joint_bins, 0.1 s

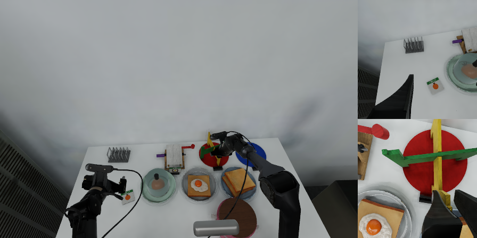R joints 15 117 -93 -1 48 3, 470 -169 101, 33 8 -94, 23 -97 0, 27. L joints 16 50 -46 -18 41 33, 272 328 275, 77 3 -64, -9 -98 -16, 98. Camera -101 59 959, 70 -2 -71, -5 -100 -2

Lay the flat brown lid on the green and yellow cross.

128 128 128 128 128 128 77 133 129 127 125 131 129 250
